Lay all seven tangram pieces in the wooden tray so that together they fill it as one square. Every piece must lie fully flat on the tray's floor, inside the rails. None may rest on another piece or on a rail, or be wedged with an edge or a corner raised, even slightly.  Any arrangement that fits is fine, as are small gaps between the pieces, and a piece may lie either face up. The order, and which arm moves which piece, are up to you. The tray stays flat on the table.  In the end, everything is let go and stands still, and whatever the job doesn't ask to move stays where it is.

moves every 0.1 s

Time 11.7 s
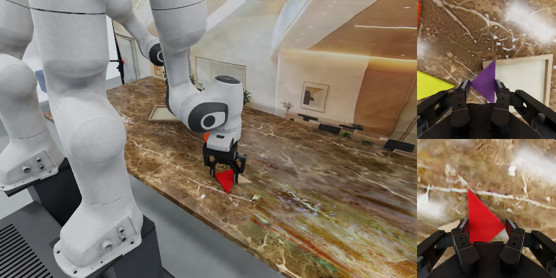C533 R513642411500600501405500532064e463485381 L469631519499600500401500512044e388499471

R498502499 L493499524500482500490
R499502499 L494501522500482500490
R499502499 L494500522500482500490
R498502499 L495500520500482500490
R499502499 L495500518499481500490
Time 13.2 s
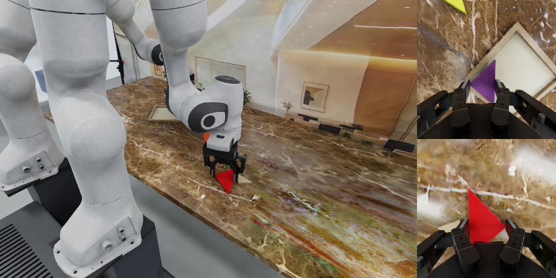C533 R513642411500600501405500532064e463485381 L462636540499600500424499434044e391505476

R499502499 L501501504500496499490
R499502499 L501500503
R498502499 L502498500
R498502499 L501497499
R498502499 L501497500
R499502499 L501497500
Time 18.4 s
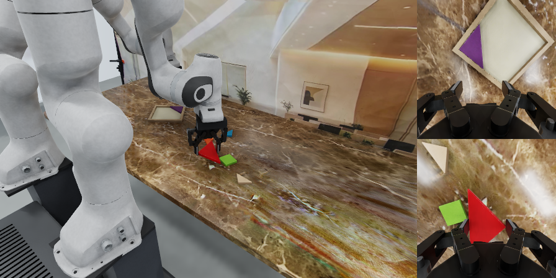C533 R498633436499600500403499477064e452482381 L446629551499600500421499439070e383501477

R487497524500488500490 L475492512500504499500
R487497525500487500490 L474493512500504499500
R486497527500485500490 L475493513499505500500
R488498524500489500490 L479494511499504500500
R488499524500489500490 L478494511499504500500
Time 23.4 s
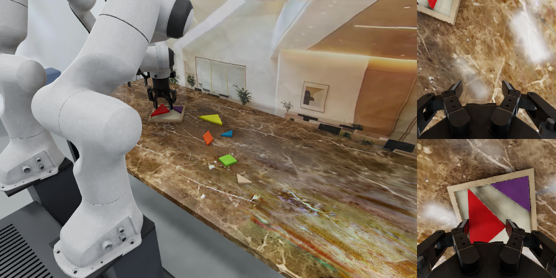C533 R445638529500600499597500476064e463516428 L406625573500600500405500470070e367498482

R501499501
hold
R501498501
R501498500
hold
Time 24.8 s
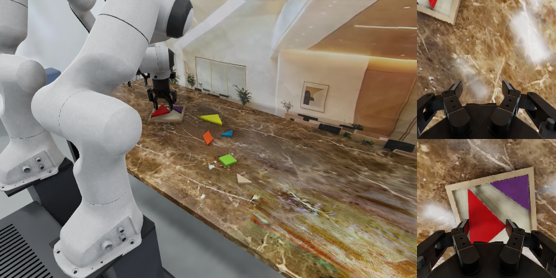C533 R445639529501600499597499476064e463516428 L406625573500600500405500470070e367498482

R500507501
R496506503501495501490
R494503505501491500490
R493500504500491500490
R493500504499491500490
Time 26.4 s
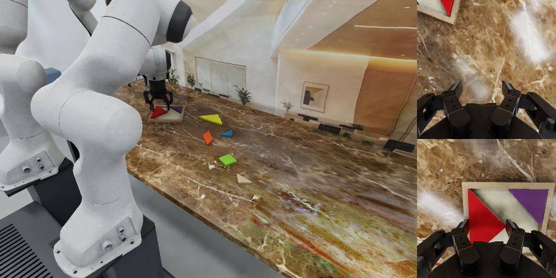C533 R441640531500600500600500497064e463519430 L406625573500600500405500470070e367498482

hold
hold
R500500500500500500514
R501500500500501500513
R501500500500501500513
R500500500500500500507
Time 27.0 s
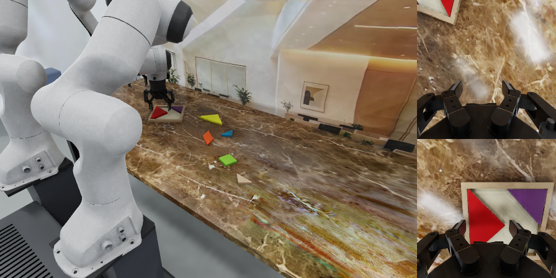C533 R441640531500600500600500496077e463518430 L406625573500600500405500470070e367498482

R499496500
R500492500
R508490489500504500500
R515490478500508500500
R520493469500512501470 L504498495
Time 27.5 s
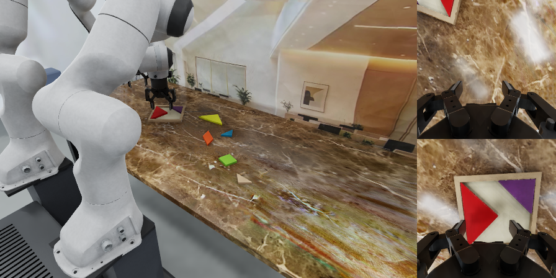C533 R445637526501600499599499489075e464514426 L406625572500600500405500470070e367497482

R519494469501513501470 L509496490
R516495473500512500474 L510495488
R516496473500511500484 L511495485500499501479
R518496472500511500493 L512497484500499501479
R521497469501512500500 L516498481500500501483
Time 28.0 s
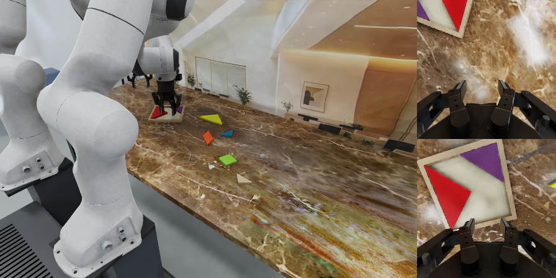C533 R455635512500600499595500468047e465504417 L413623566500600499405499469053e369496479

R515497477501508500500 L511497487501500500492
R513497478501508500500 L512498485
R515497476500510500500 L516499480
R523497468500512500500 L525499472
R516498477501508500500 L517499481
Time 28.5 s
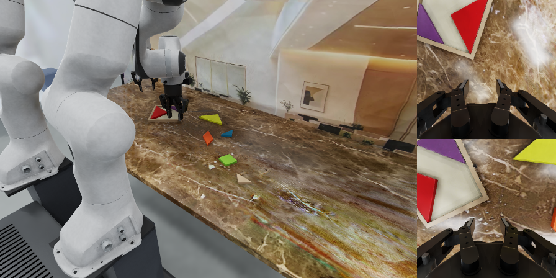C533 R464634499500600499588499452047e465497408 L423623556500600499405500469049e371493474

R513498479501508500500 L513499483
R514498476500510500500 L515501480
R522497468500512500500 L525500471
R516498477501508500500 L518499479
R513499479501508500500 L514500483
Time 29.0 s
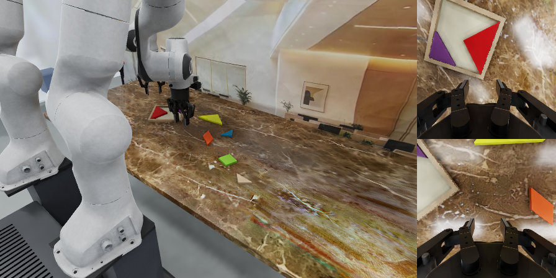C533 R471633487500600499579499439047e463492401 L432623546500600499405500469049e373492470

R515498476500511500500 L516501481
R523497468500512500500 L525501472
R516498477501508500500 L518499479
R512499479501508500500 L513500483
R515498476501510500500 L516502481
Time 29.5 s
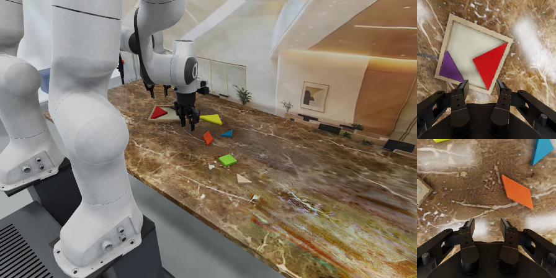C533 R479632475500600499567499426047e461489395 L442624535500600499405500469049e376491468

R523497468501512500500 L525502472
R516498477501508500500 L519501480
R513499480500508500500 L514501484
R516499477500510500500 L516502482
R523498468500512500500 L525503472
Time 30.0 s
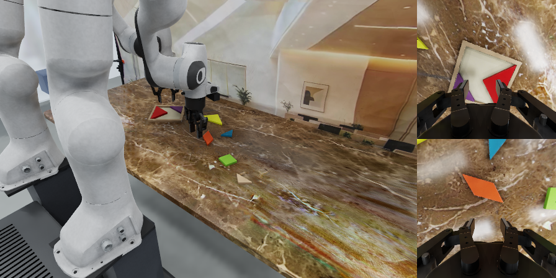C533 R489632462499600499553499415047e459486389 L453624523500600499405500469049e379491465

R515499478501508500500 L518503480
R512499481501508499500 L514503485
R515499477501511499500 L517503484
R521498469500513499500 L525503475
R521499470500513500500 L527503473
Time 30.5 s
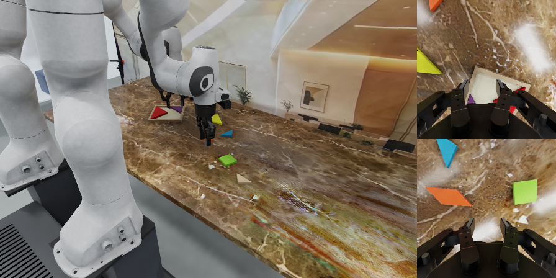C533 R498632449500600499536499407047e456484384 L464626512500600499405500469049e383493463

R519499473500514500500 L523504477
R517499474501512500500 L519504480
R518499473501513500500 L521504478
R517499473501515500500 L522503478
R516499478500512499500 L518503482
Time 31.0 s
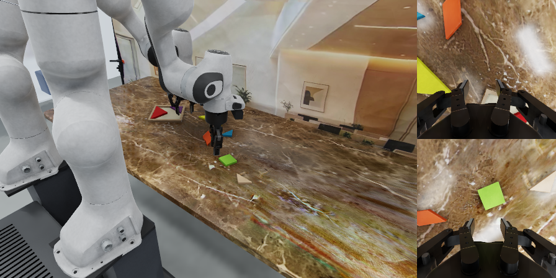C533 R507632436499600500512500401047e456483381 L475627500500600499405500469049e389495462

R516499477500512499500 L518503481
R516500475500516499500 L519503481
R514500479500511500500 L516503484
R514500480501511500500 L516504483
R514500481501516500500 L516504484
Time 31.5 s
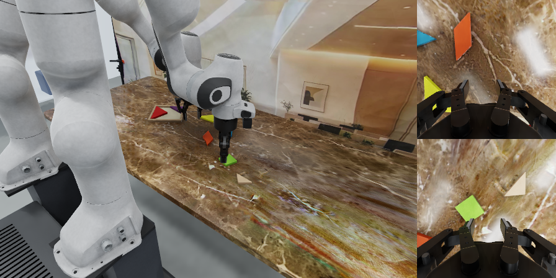C533 R514632425499600500489500401047e457482378 L483629491500600499405500469049e393497460

R519500473500519499500 L522504479
R518501473500519499500 L522505476
R513501480500519499500 L518504483
R513502481500518500500 L515504486
R509501489500510500500 L509502491
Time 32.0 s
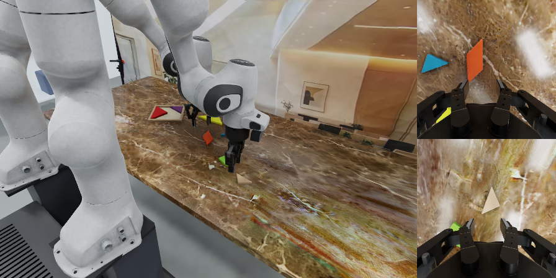C533 R522633414499600500458499409047e459482376 L493631480500600499405500469049e399500459

R508501491500510500500 L508502492
R507501491500514499500 L508502494
R507501489500512500500 L508502493
R506501491500511500500 L507503492
R505501494500511500500 L505502495
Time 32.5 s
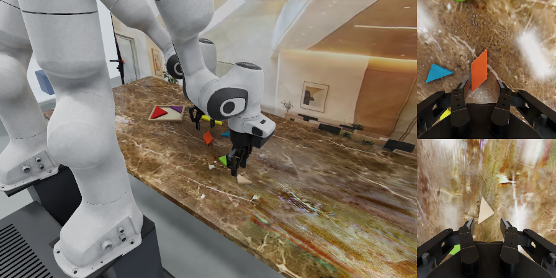C533 R525633410499600500441499419047e460483375 L497632477500600499405500469049e401502458

R505501494500511499500 L505502496
R504501495500508499500 L504502496
R504501496500505499500 L504501497
R504501495500504500500 L504502497
R505502493500504500500 L505503495
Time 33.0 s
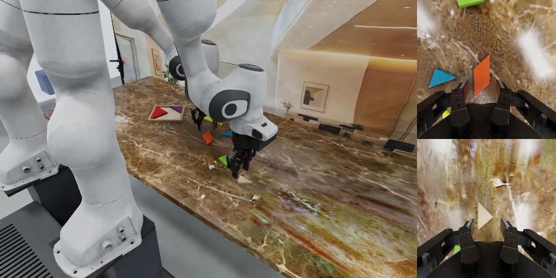C533 R526634407499600500432499426047e461483375 L499633474500600499405500469049e403503457

R504501495 L503502497
R502500498
hold
hold
hold
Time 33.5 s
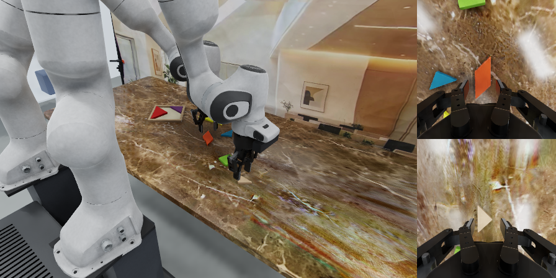C533 R527634407499600500431499427047e462483375 L499633474500600499405500469049e404504457

hold
R500501501 L500505500
R500503502 L500510500
R500505503 L500514500
R500507503 L501515501
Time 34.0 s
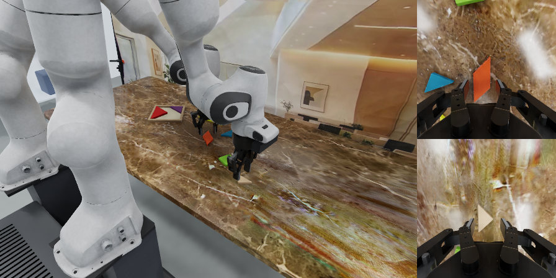C533 R527635407499600500431499428047e463484375 L499637474499600500405499469049e405505458

R501509503 L501511501
R501509502 L502508500
R501507501 L502505500
R501505500 L502503501
R500506501 L501503501
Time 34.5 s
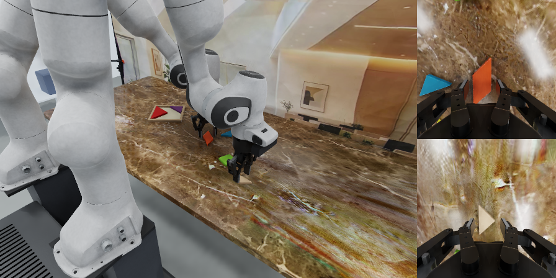C533 R527638408499600500431499428047e467485377 L499640474499600500405499469049e406507458

R500506501 L501502500
R501506501 L501502500500500500460
R502505500 L501501500500499500460
R501505500500501500500 L501501500500499500460
R500504500 L501501500500500500464
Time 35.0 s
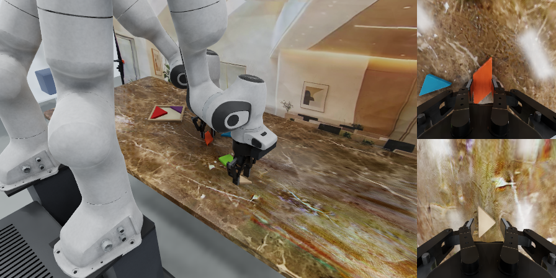C533 R527641408499600500431499428047e469486377 L499640474499600500405499468032e406507458

R501502500500500500460 L501501500500500500469
R501500500500500500460 L501501500500500500469
R500500500500500500460 L500501500500500500469
R500501500500500500466
R500501500500500500470
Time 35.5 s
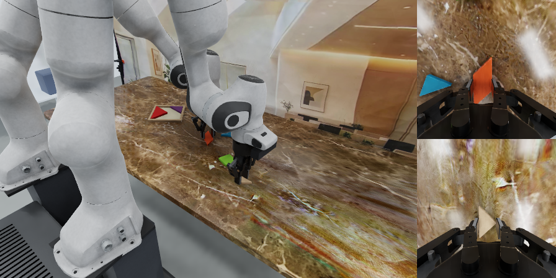C533 R527641408499600500431499428030e469486377 L499640474499600500405499469032e406507458

R500501500500500500470
R500501500500500500470 L500493500
L500485500
L493479509500498500490
L486477517499496500490
L478485525499494500490
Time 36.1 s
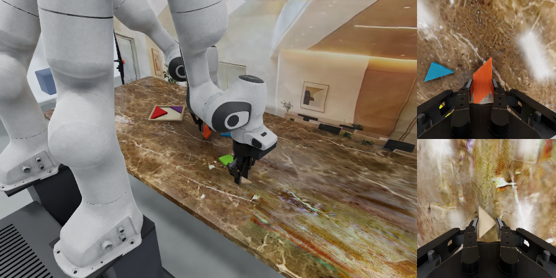C533 R527641408499600500431499428030e469486377 L496634479499600500407499464032e403503458

L477490526499494500490
L481491521500495500490
L481491522500495499490
L479493525500494499490
L477495526499494499490
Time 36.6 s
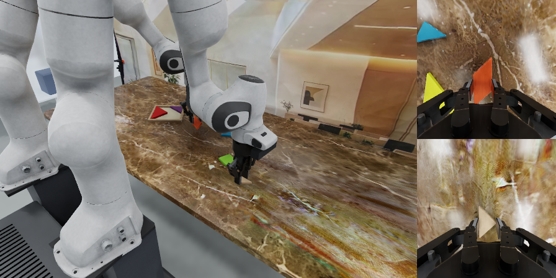C533 R527641408499600500431499428030e469486377 L485631493499600500411499454032e396499461

L477495526499494500490
L479495525500493500490
L481495522500494500490
L481497522500494499490
L479497524500493499490
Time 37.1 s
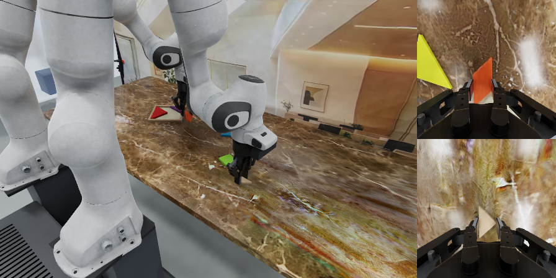C533 R527641408499600500431499428030e469486377 L475631506499600500417499444032e392497463

L482497520500494500490
L483497520500494500490
L483498521500493500490
L485498517500494500490
L484499518500494499490
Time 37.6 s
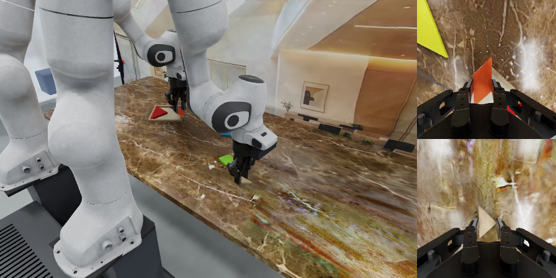C533 R527641408499600500431499428030e469486377 L466631517499600500424499435032e389497466

L486499516499493499490
L480500524500491500490
L480500525500490500490
L486501518500491500490
L489502516500491499490
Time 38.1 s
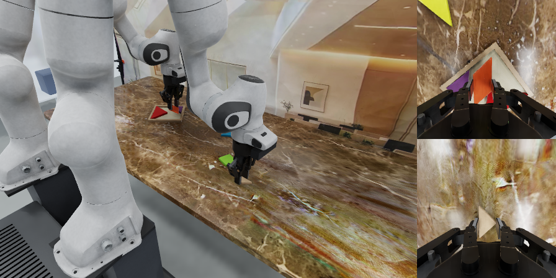C533 R527641408499600500431499428030e469486377 L457632528499600500436499423032e387497469

L493501511500495499490
L493501509500495499490
L494500507499493500490
L494500509500494500490
L495501508500495500490
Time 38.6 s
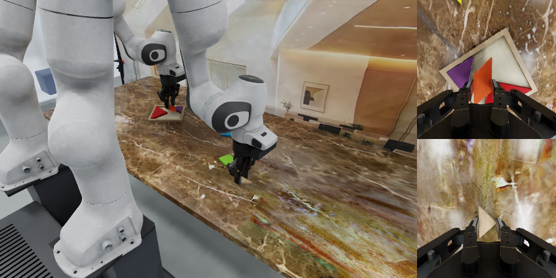C533 R527641408499600500431499428030e469486377 L453634533499600500445499417032e387498470

L497501505500495499490
L496501505500494499490
L497500504500496499490
L498500503500498500490
L498501503
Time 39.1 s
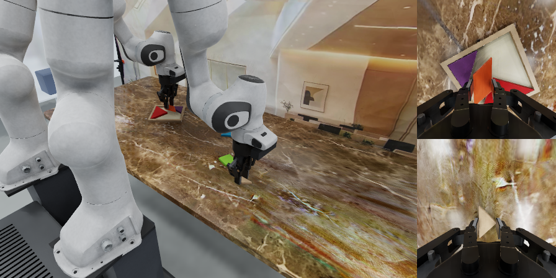C533 R527641408499600500431499428030e469486377 L452635535499600500450500413032e387499471

L497502505500498500490
L498501504
hold
L501498500
L501497500
L501497499
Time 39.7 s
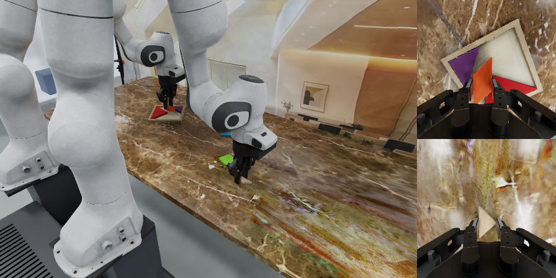C533 R527641408499600500431499428030e469486377 L451636537499600500452500412032e387499472

L501498499
hold
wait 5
L499501501
L499501502
L500503502
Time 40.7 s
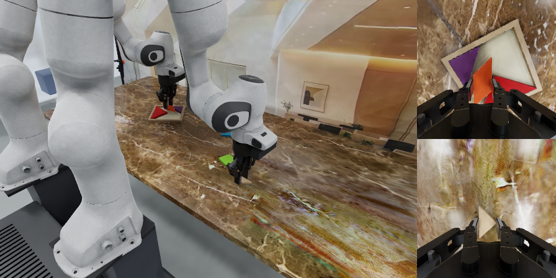C533 R527641408499600500431499428030e469486377 L450636537500600500452500412032e387499472

L501504501
L501507501
L501508502
L498506505500492500490
L495503508500484500490
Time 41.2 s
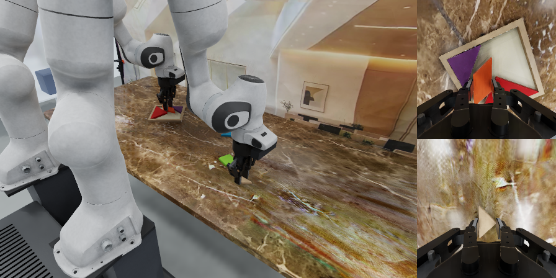C533 R527641408499600500431499428030e469486377 L450638537500600499459499409032e387500473

L493501510500482500490
L494501508500484500490
L498501505500490500490
L498501505501491500490
L497501505501489501490
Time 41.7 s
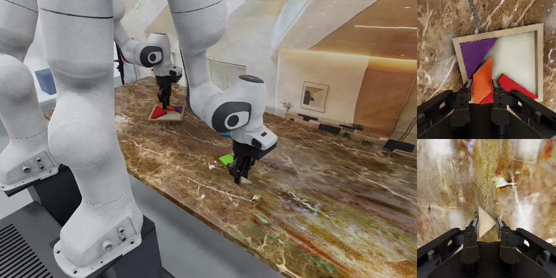C533 R527641408499600500431499428030e469486377 L447638540500600499482499402032e388500473

L496501505500491501490
L498502505500492500490
L499501506500492500490
L499502505501494500490
L500501503500496500490
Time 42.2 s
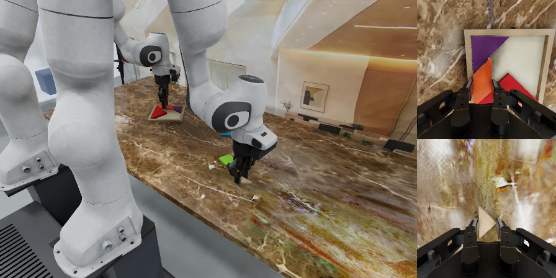C533 R527641408499600500431499428030e469486377 L445638542500600499495499400032e388501473

L501501501
L500501502
L500501502
L500501502
L501501501
L501501501
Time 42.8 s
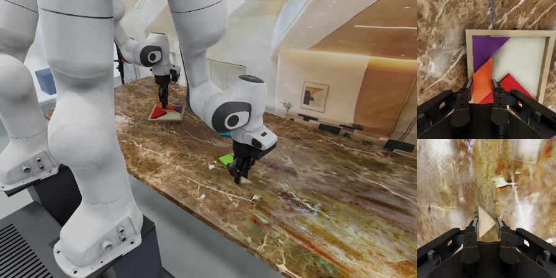C533 R527641408499600500431499428030e469486377 L445638543500600499496499400032e388501473

hold
hold
hold
hold
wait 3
R500493500 L500500500501500500514
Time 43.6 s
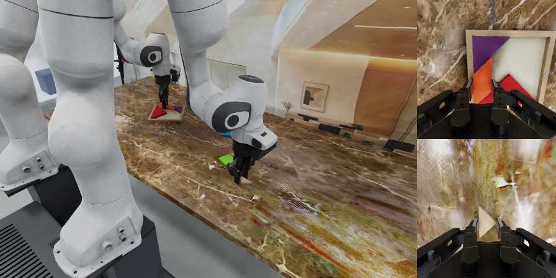C533 R527641408499600500431499428030e469486377 L446638543500600499496499400032e388501473

R500485500 L500500500501500500512
R494480510 L500500500500500500512
R486482521500498500490 L499500500500500500506
R480489530501497500490 L499497500
R480492531501498500490 L500493500
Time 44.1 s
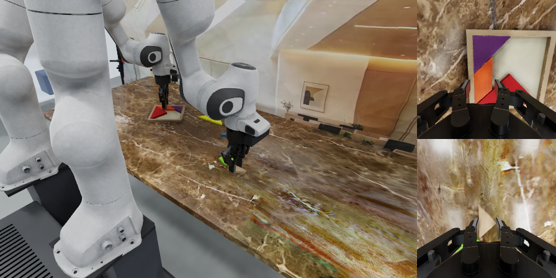C533 R522635417500600500433500426030e462484378 L446638543500600500497500400044e388501473

R485492525500498500490 L500492499
R484493526 L496490504
R483494528500498500490 L493489510
R481494531500497500490 L491487515
R487495521 L494490510
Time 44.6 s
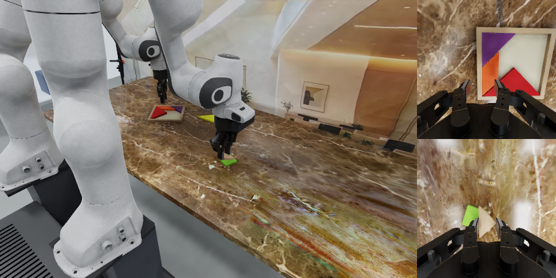C533 R513633431500600500436500423030e458483381 L443632547500600500497500400044e386499473

R488495521500499500490 L494493511500500501527
R487496524500498500490 L492493516500500501527
R480496533 L488490524500500500523
R486497524500499500490 L491493517499501500514
R489497520500498500490 L494495513499500500505
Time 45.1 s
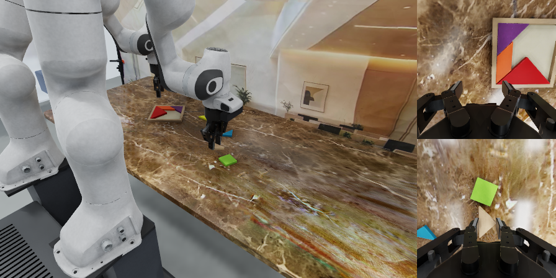C533 R506631444500600500438500421030e457484384 L438629556500600500496500400070e384499475

R487498523 L495496514
R480497533500497500490 L491493521
R486497524 L492495515
R490498520 L495497512
R488499523499498500490 L496497512
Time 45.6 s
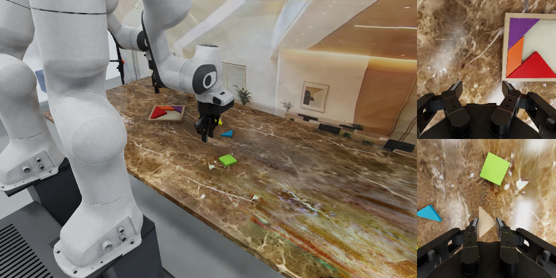C533 R498631456500600500441500419030e458485387 L435626563500600500497500400070e383500477

R480498533499497500490 L492496518
R485497524 L493496514
R489497521500499500490 L496498511
R488499524500498500490 L496499511
R481499533500497500490 L493498516
